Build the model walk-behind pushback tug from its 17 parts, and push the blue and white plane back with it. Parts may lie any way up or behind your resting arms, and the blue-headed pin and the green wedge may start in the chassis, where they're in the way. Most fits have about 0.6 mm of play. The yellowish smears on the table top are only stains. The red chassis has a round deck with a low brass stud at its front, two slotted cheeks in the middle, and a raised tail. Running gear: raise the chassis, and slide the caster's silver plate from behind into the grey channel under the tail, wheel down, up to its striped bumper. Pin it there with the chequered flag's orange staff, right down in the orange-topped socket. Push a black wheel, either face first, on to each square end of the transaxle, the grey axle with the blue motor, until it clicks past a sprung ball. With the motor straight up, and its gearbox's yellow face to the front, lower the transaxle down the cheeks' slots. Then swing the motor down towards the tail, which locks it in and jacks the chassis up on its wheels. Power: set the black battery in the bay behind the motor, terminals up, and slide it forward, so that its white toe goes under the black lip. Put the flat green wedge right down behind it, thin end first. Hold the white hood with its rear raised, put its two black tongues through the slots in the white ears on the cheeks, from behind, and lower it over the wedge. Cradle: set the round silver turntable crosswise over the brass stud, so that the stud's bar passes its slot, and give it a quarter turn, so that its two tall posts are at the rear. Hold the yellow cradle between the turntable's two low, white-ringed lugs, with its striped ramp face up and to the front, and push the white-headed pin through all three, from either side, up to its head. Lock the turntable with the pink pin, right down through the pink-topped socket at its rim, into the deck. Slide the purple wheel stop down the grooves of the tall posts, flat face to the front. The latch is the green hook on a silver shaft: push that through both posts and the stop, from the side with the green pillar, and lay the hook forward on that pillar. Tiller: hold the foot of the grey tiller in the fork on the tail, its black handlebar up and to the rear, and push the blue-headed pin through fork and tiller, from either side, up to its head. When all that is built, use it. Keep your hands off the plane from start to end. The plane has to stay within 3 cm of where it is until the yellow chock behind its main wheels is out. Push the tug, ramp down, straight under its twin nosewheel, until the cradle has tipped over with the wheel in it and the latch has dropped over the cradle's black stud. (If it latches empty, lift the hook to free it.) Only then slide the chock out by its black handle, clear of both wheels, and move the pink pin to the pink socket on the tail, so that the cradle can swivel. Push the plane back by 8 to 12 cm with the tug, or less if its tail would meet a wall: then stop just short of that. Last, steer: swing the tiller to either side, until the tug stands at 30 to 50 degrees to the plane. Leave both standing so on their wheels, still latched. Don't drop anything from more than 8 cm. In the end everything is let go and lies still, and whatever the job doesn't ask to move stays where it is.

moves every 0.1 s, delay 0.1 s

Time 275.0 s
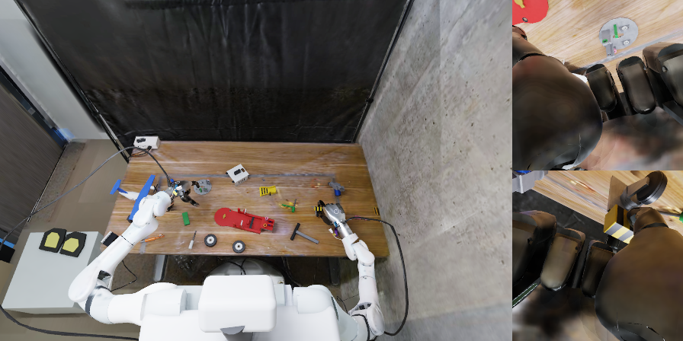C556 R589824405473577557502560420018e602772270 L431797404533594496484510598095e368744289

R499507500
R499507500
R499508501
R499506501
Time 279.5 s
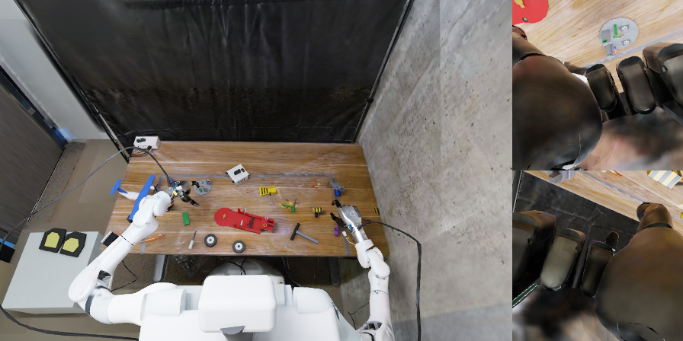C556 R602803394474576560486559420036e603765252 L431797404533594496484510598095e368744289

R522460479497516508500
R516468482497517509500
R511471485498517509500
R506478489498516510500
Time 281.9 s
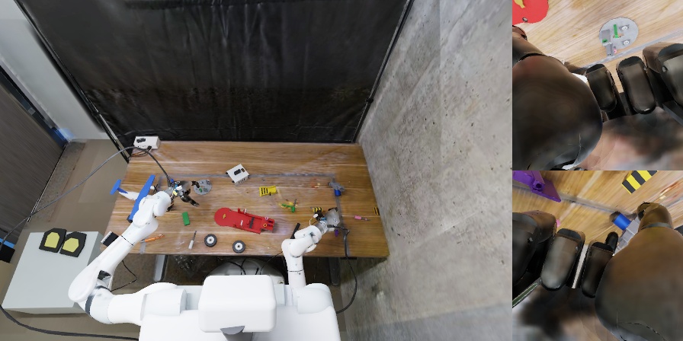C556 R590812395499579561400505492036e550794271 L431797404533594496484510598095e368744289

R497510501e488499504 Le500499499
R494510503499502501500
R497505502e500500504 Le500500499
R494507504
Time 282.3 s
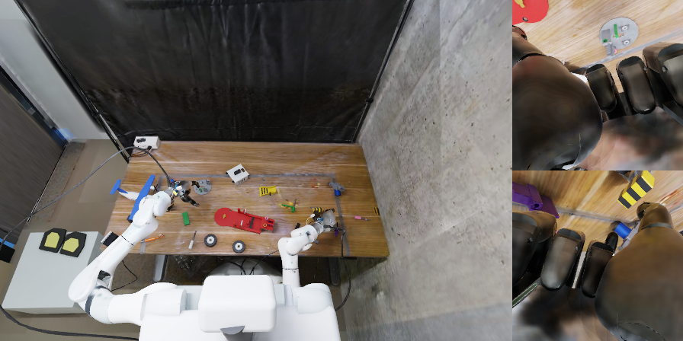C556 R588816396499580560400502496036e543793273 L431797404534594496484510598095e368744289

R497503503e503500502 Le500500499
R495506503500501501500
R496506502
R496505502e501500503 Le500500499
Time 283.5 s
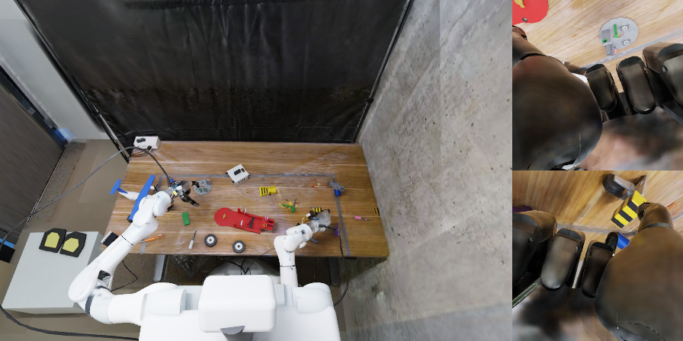C556 R585821398499580560400501498036e543793275 L431797404533594496484510598095e368744289

hold
hold
hold
R499499501493499500519
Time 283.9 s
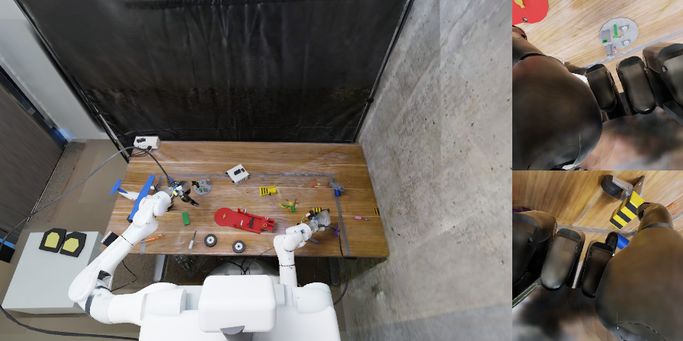C556 R584821398499580560400500499036e542793277 L431797404533594496484510598095e368744289

R499498502485499500519
R500487512484497498510
R496490511482498500500e483493546
R495495507487499501500e484494532
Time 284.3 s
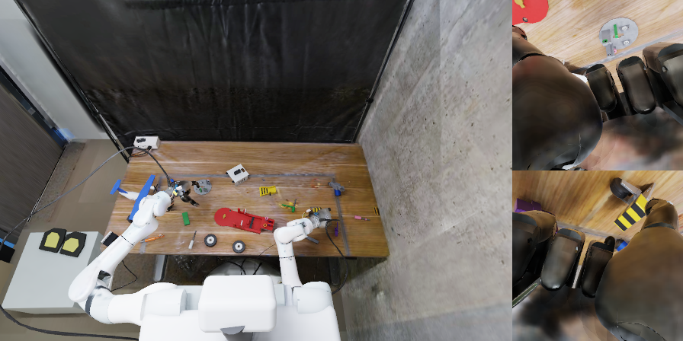C556 R585821398499589545400501497054e545793286 L431797404533594496484510598095e368744289

R497498504493500501500e489496518
R498500502
hold
hold
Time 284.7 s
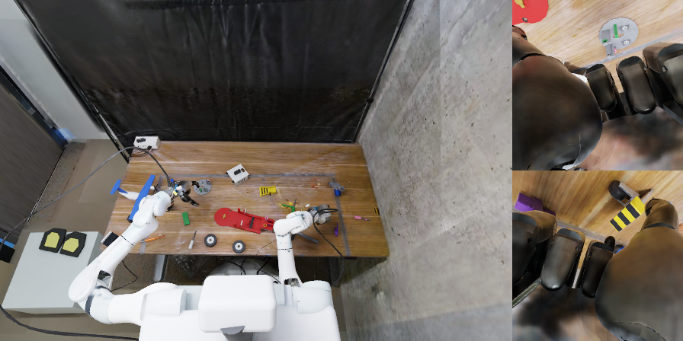C556 R584820400499593537400500496054e542792292 L431797404533594496484510598095e368744289

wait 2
R506507504
R511513506
R513512506e494499501
R509505503e483498500
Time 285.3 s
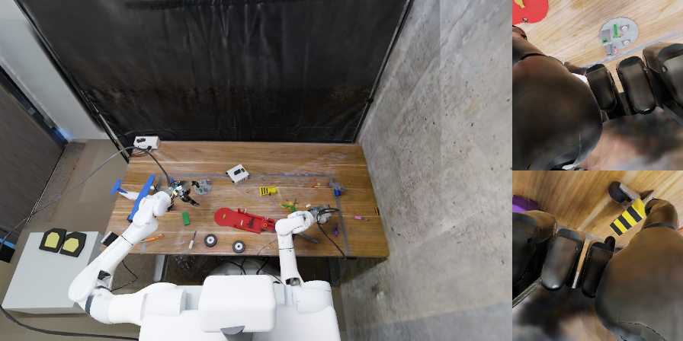C556 R586823401499593537400500496054e543792293 L431797404533594496484510598095e368744289

R501509501
R500511502
R501510502e489498501
R501505502e488498500
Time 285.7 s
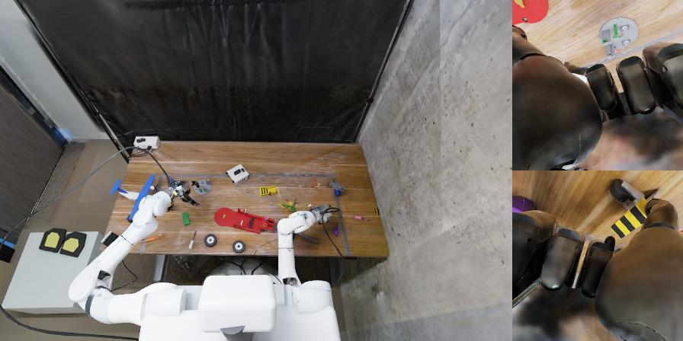C556 R587826403499593537400500496054e539791293 L431797404533594496484510598095e368744289

R499506501
R499507502
R500507503
R500507503
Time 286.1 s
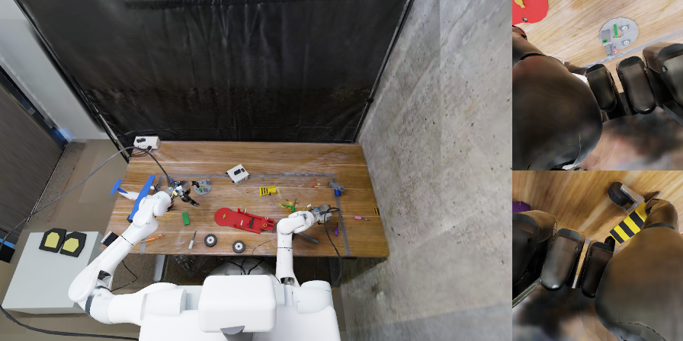C556 R587828404499593537400500496054e536791293 L431797404533594496484510598095e368744289

R500504502
hold
hold
hold
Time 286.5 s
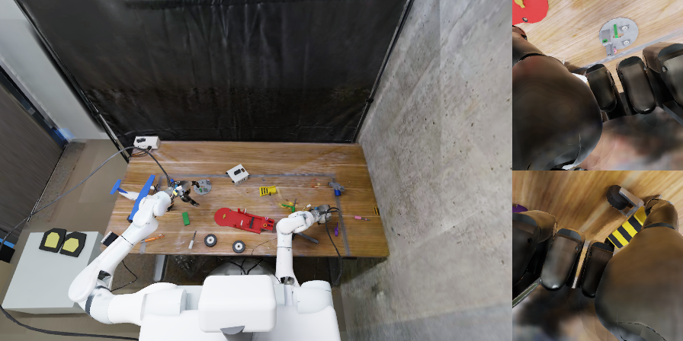C556 R587830404499593537400500496054e536791294 L431797404533594496484510598095e368744289

R500500500500500501460
R500500500500500501460
R500500500500500500462
R500500499500500500462
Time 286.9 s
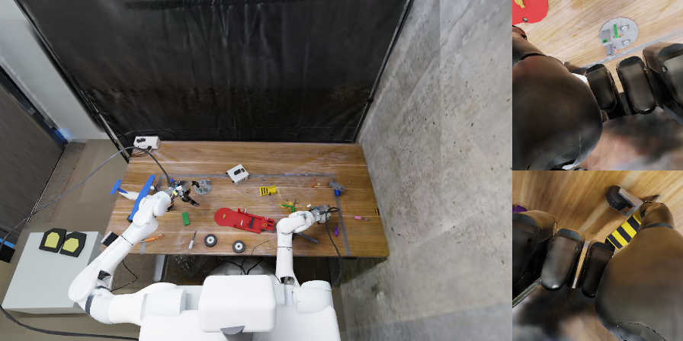C556 R587830404498593537400500496041e536791294 L431797404533594496484510598095e368744289

R500500499500500500462
hold
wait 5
L514503495501502500478
L527507490501504499478
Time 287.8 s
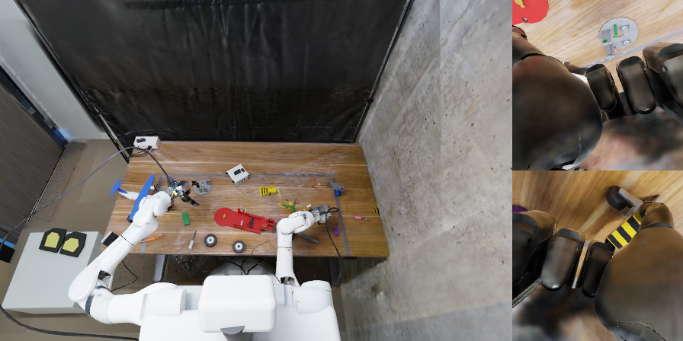C556 R587830404498593537400500496041e536791293 L432797404533594496484510598088e369745289

L537509486501506499492
L536509488501506499500e509520503
L537508488501506499500e510521504
L537509487501505499500
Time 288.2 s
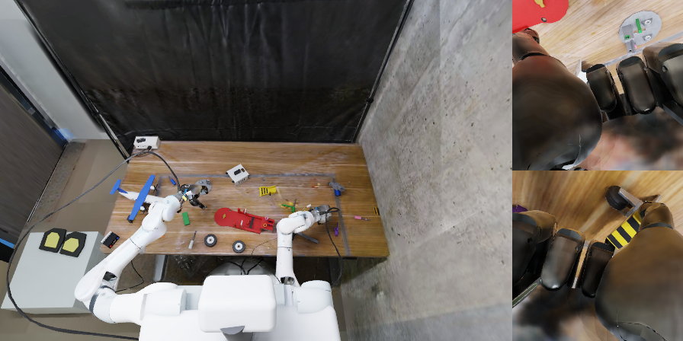C556 R587830404498593537400500496041e536791293 L444800400533594496491508599072e371750290

L537509487501505499500
L538509487501505499500
L537508487501505499500
L538508486500506499500
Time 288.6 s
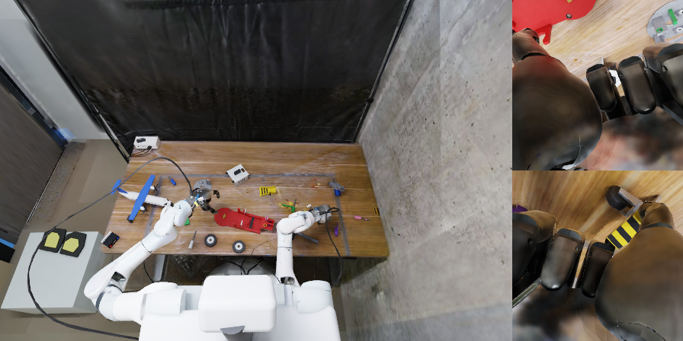C556 R587830404498593537400500496041e536791293 L457804396533594496497506600072e375757292

L538509486500506499500
L537508487501505499500
L537508487501505499500
L538509486500506499500
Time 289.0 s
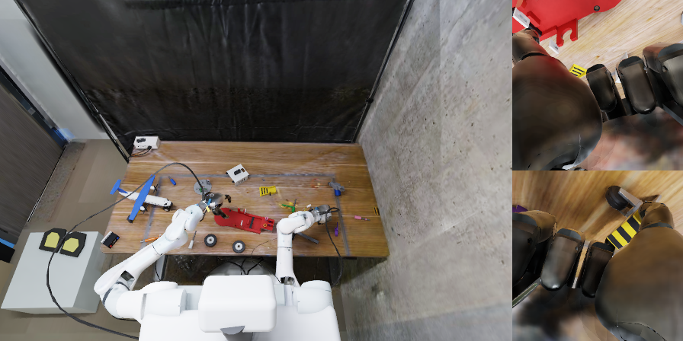C556 R587830404498593537400500496041e536791293 L471807392533594495504504600072e379763295

L537509486500506499500
L536509487501506500500
L536510487501505500500
L536510487500505499500
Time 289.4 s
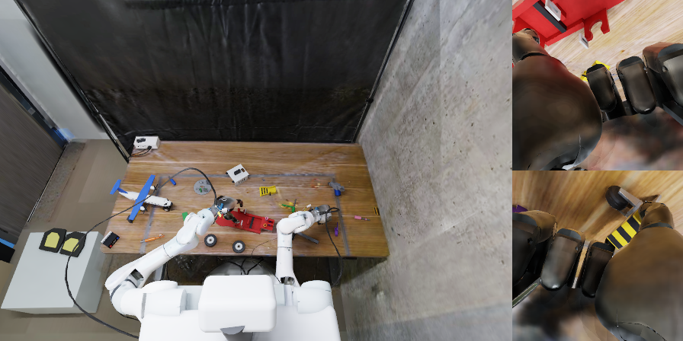C556 R587830404498593537400500496041e536791293 L485810388533594494511502599072e385768298

L536510486500505499500
L534509488501505500500
L532508488500505500500
L522506491500504500500
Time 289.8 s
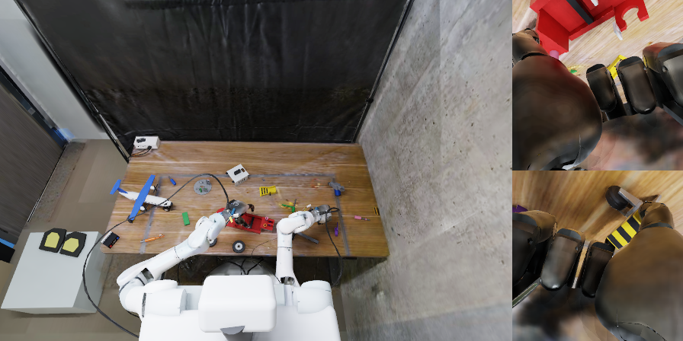C556 R587830404498593537400500496041e536791293 L498814383533594493518501598072e392773301

L517505494
L516505495501502500500
L516504494500503499500
L512504495
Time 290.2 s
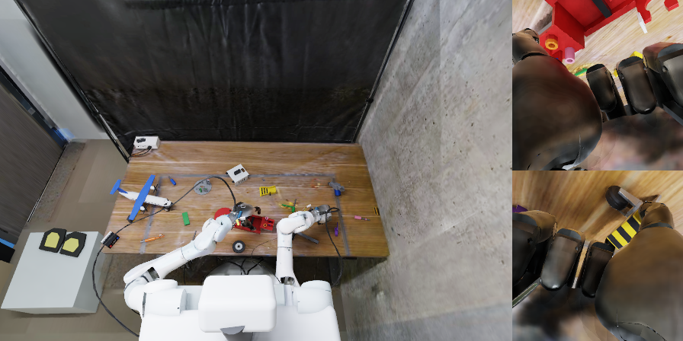C556 R587830404498593537400500496041e536791293 L505816381533594493521500598072e396776302

L509502497
L509502497500501500500
L508502497
L507503498500502500500
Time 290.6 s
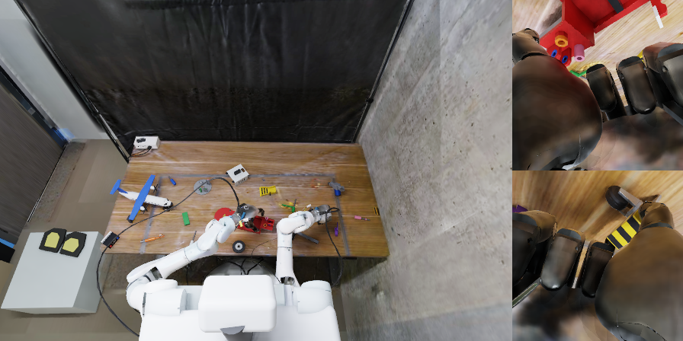C556 R587830404498593537400500496041e536791293 L509816380533594492523500597072e398777303

L507503498
L505502499
L503500499
hold
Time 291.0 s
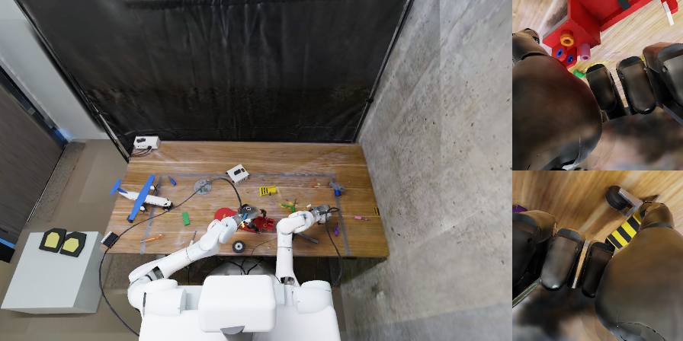C556 R587830404498593537400500496041e536791293 L511817379533594491524500597072e399778304

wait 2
L502511509
L504520516
L502517513
L503515510
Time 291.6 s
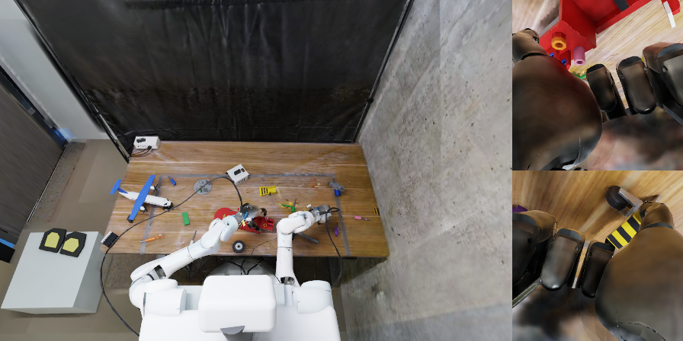C556 R587830404498593537400500496041e536791293 L512821383533594492524500597072e401778305

L504515509
L503516507
L503513504
L504511501
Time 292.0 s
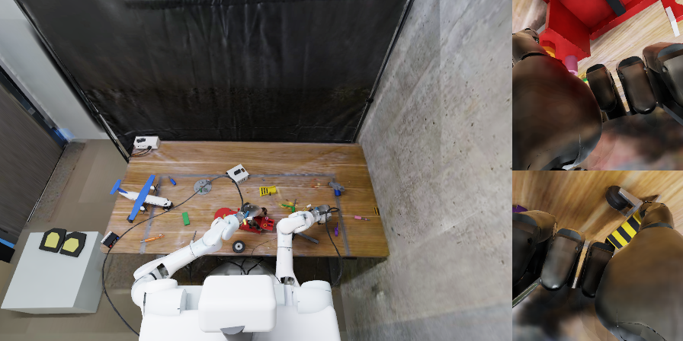C556 R587830404498593537400500496041e536791293 L513827386533594492524500597072e403779306

L504509499
L503506499
L502506499
L503507498
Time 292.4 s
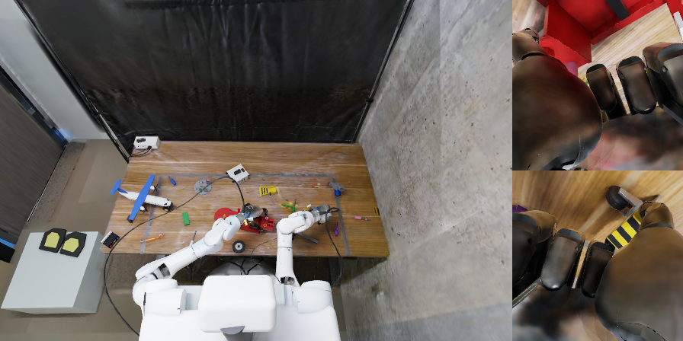C556 R587830404498593537400500496041e536791293 L514830386533594492524500597072e404779306

L503508498
L503508497
L502505498
L501503498
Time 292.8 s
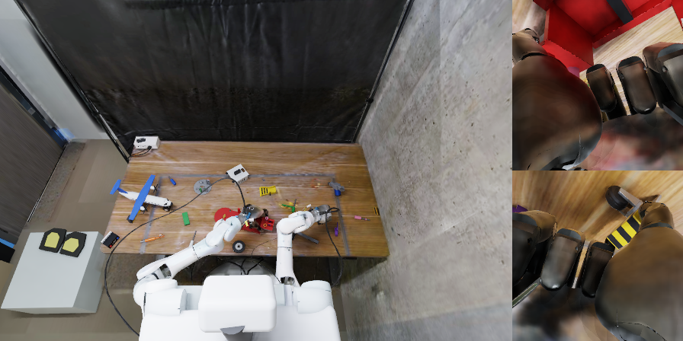C556 R587830404498593537400500496041e536791293 L514832386533594492524500597072e405780306

L501501499
hold
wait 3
L500501499501500500460
L500501499501500500460
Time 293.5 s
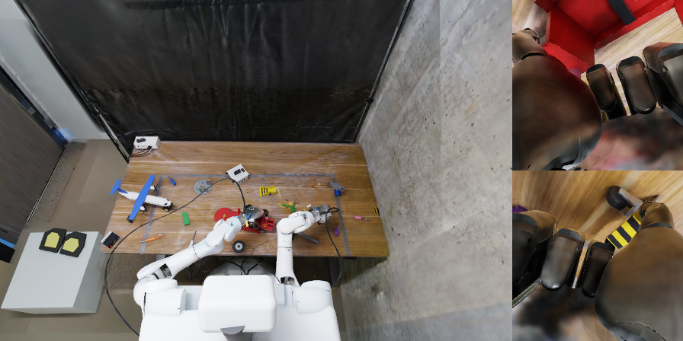C556 R587830404498593537400500496041e536791293 L515832386533594492524500597064e405780306

L500501499500500500460
L499501499499500501460
L499501499500500501460
hold
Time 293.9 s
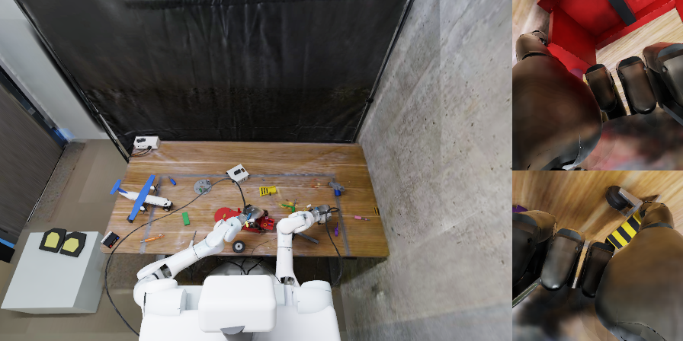C556 R587830404498593537400500496041e536791293 L515832386533594492524500597056e405780306

hold
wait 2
R500485500
R500471500
R494467499505494502490
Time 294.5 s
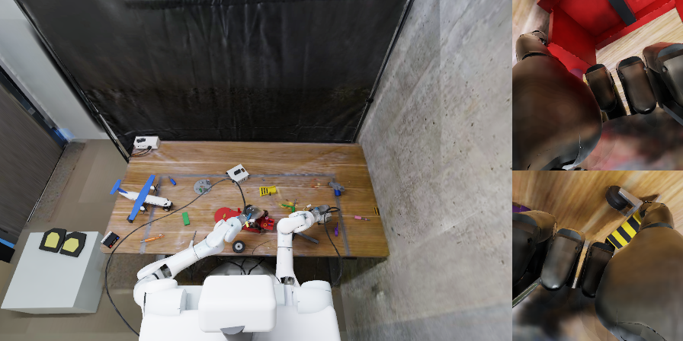C556 R587827403498593536400499496041e537791293 L515832386533594492524499597056e405780306

R487473496508488504490
R485486487507485505490
R485493484507485505490
R486495482507485505490
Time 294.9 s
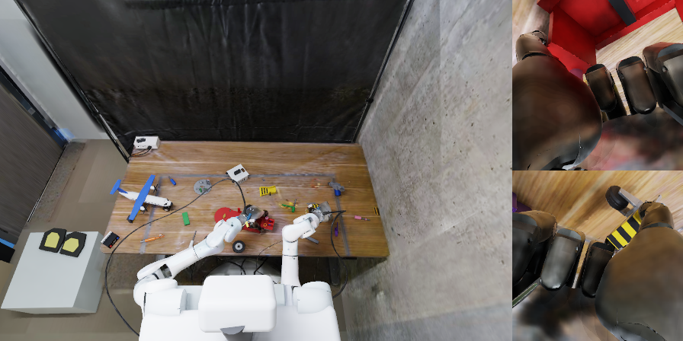C556 R581817402484589544403493479041e542793283 L515832386533594492524499597056e405780305

R487496481507485504490
R488496482507485504490 L499495500499500497490
R488497482507486505490 L498489501498500495490
R489497482507486505490 L497484503499500494490
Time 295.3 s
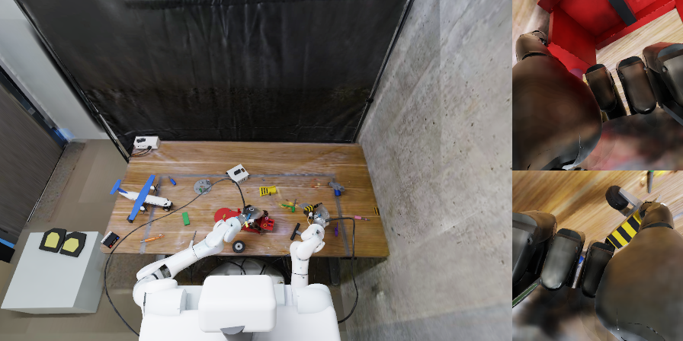C556 R573815398466581548411489456041e547793266 L514832385534593491524501597056e404780305

R489497482507486505490 L498480505500499494490
R490497482507486505490 L497479506500499493490
R490497483507486505490 L498478506500500493490
R490498483506486505490 L497478507500500493490
